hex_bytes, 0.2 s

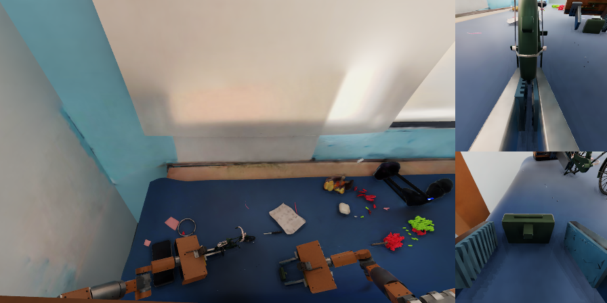R 224 931 262, -90 43 -9, -11 -1 99, 64. L -48 928 343, 88 34 34, 36 0 -93, 4. Base. Camera 953, 0 71 71, 100 0 0

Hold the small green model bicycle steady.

84587D8127B777E826479800800800800800800FFF800800800
